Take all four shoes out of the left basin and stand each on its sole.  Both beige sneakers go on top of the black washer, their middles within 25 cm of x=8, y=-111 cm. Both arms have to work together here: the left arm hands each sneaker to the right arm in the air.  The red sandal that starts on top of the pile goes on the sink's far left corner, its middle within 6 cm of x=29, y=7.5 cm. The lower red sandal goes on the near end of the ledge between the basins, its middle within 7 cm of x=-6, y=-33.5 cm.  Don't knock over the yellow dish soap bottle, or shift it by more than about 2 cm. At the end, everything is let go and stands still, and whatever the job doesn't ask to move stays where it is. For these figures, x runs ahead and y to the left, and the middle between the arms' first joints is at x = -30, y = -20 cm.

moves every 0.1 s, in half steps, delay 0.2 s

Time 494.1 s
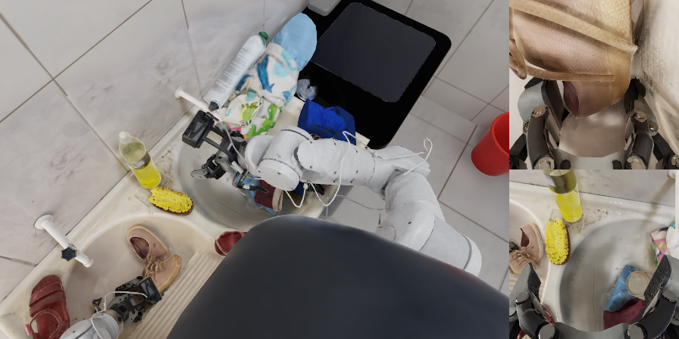C565 R474675343428559536544499590120e587677328 L422764274520581555550540423065e439667181

L501498506
L501498506
L501496508
L501496508
L501496506
L501498506
L501498508
L501496508
L501496506
L501496506
L501496506
L501498506
L491468503
L484440497
L485424490506504499490
Re511474518 L499426484507510495490
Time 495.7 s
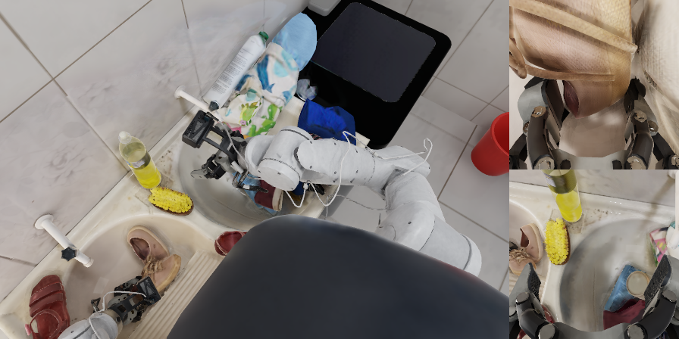C565 R474675343428559536544499590120e588676328 L420758273520581555550540423065e438665178

Re515468521 L503446484505510495490
L509448481509514495490
L523442471511520492490
L521440467511520492490
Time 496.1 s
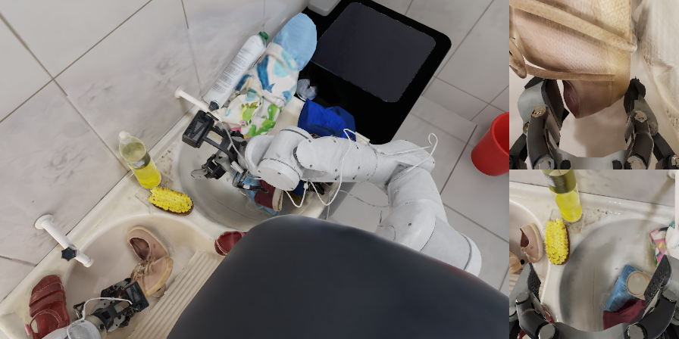C565 R474675343428559536544499590120e589673330 L421746270527577558545543422065e435659171

Re512474516 L521440469511520492490
Re511472518 L523440467512522490490
L523442469511522492490
L524442475511520494490
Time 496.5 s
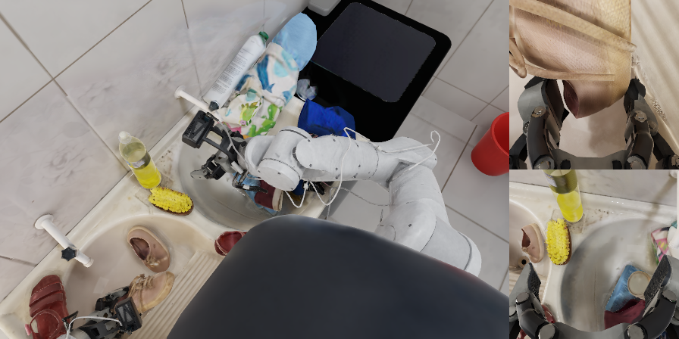C565 R474675343428559536544499590120e590672331 L426733263541569559536547420065e433653164

L529438480511520494490
L531434483513522494490
Re507482509 L518460491509512495490
Re507482509 L521466507508508501490
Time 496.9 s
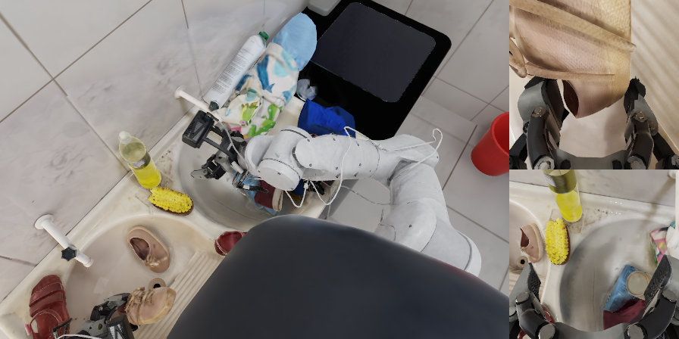C565 R474675343428559536544499590120e590670332 L431720259553562558526553419065e432648160

L535454522510512504490
L542440531514514504490
L525460518508508501490
R511474492490496496484 L519476519506504503490
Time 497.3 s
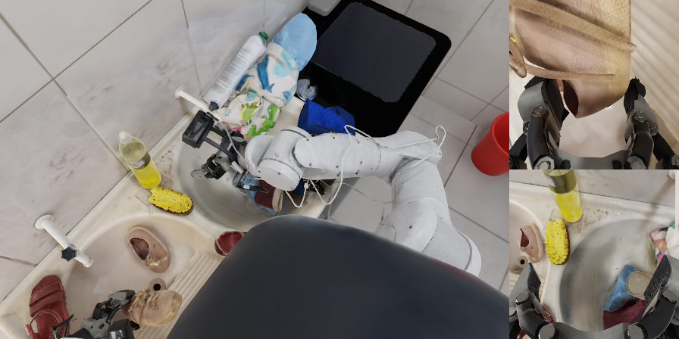C565 R474675343428559536544499590120e591668333 L437712263556559558519559421065e432646159

R521448483481492493484 L520482527505502505490
R522428489485494496490 L525478532505502505490
R530440489484486497485e525446520 L526478541505502507490
R540452488484476497487e551440512 L527480549505500509490
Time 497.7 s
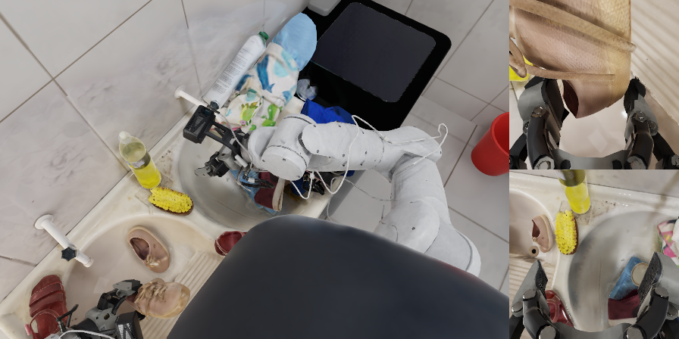C565 R478668339430566526540507591105e592665335 L440708268555559559516562423065e431645160

R548482502492474497492 L530480553507500509490
R546508501494472499500 L530482551507500509490
R545530499496470501500e559514461 L530484551505498509490
R543538499497470504500e554520456 L530484551505498509490
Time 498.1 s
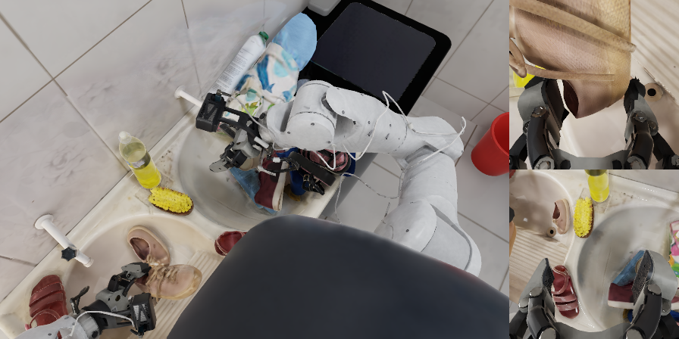C565 R486663336427568505519514597093e599660333 L444704278549561562512566426065e431646164

R543544499498472502500 L532484552505500509490
R541544498498472502500 L530486551505498509490
R539540498498472502500e531510469 L530484553505498509490
R538538500497472504500e536492477 L530484551505500509490
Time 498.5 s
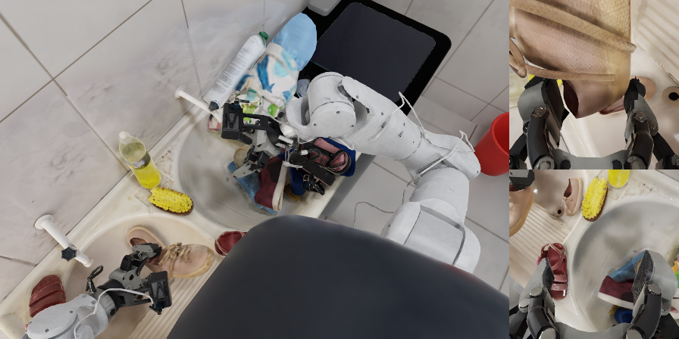C565 R495671335426566487494513599093e608665326 L448702289542563566509569428065e430648170

R524526502498484502500 L530486553504500511490
R508510503 L530484553504498511490
Re513474506 L532482552505498509490
Re515468508 L530484551507498509490e499494544
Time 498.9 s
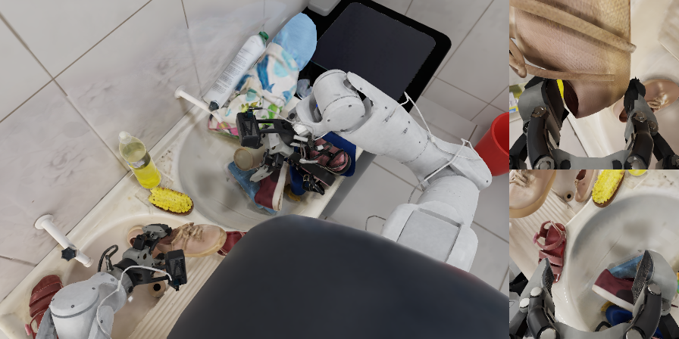C565 R499676335428565477482514597093e612665322 L453699300535564568504572431065e430650178

L528484553507498509490e501492547
L526488551504500511490
L528488551502498511490
Re509476506 L526488553502498511490
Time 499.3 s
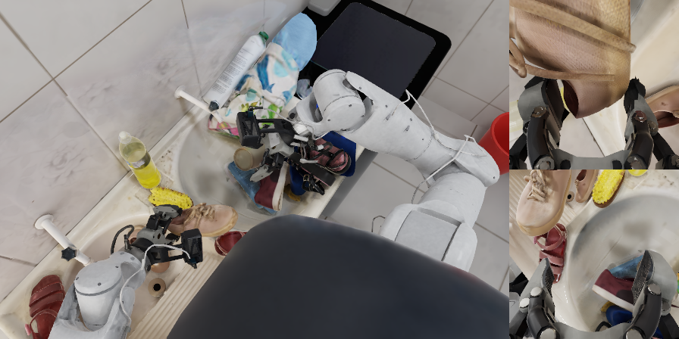C565 R499676335428565477482514597093e614662323 L458696311529563572501575434065e431650187

Re511474506 L528484553505498509490
L524486552506498511490
L517492531503500507490e505488531
L516492527501500504490e504484529
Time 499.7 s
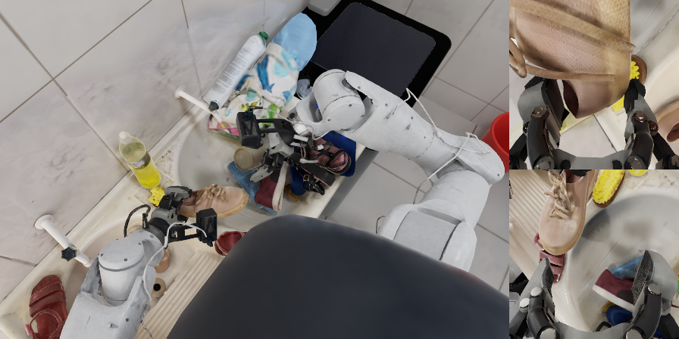C565 R499676335428565477482514597093e615660323 L463694322522563574496577436065e433651196

L511494530501498508490
L519492531503500507490
Re506484503 L511498518
Re506484503 L506498515501498504490
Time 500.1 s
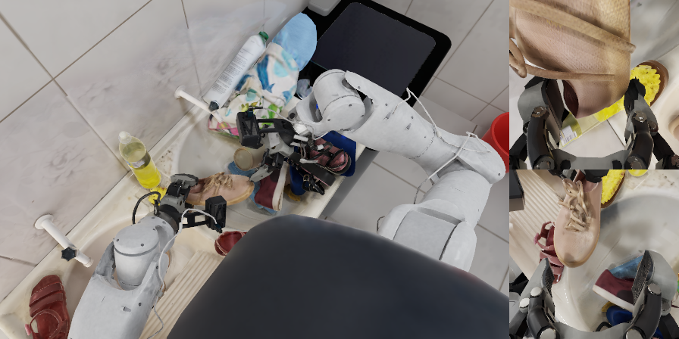C565 R499676335428565477482514597093e615659323 L466692328519563576493578437065e435649202

L508498515
L514496514e503488517
L508496513502500502490e502484514
L504498513
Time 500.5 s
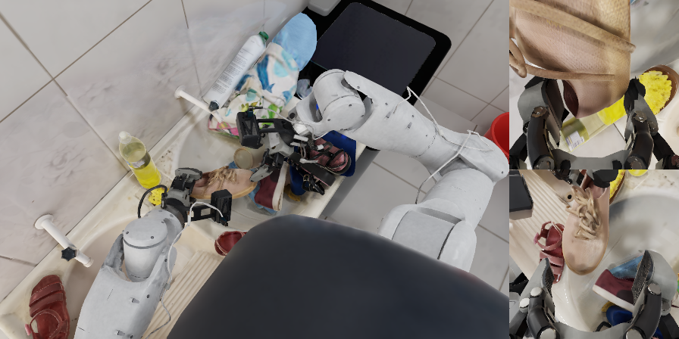C565 R499676335428565477482514597093e616658323 L467691331517562576493578438065e436649206

L506500511499500504490
L506498511
L509498509
L505500505
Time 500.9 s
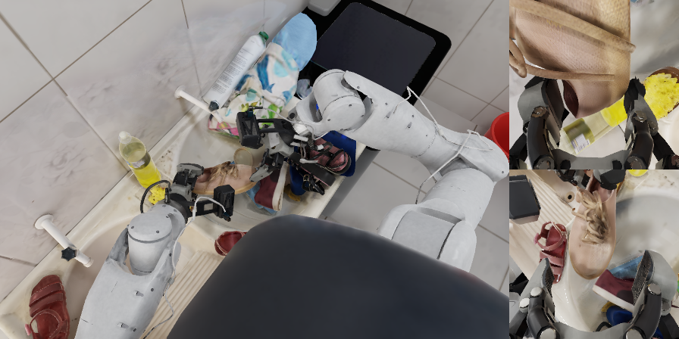C565 R499676335428565477482514597093e616658323 L468690334515562577491578438065e437647208

hold
hold
hold
R488512496
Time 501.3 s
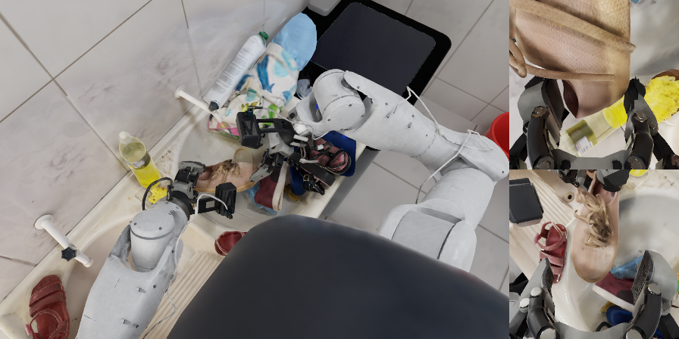C565 R499676335428565477482514597093e616657324 L468690334515562577491578438065e437647209

R477524492498502502500
R475530490496502501500
R479526493496502501500
R483520495
R490512496
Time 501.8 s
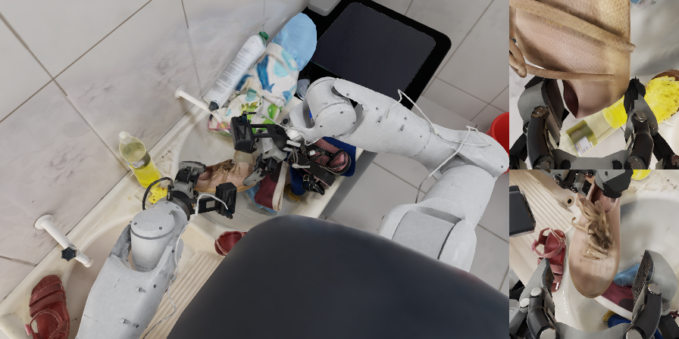C565 R495680334426563477483516597093e615656325 L468690334515562577491578438065e437647209

R492510497498500500500
R490510498
R492512499
R492510497500502500500
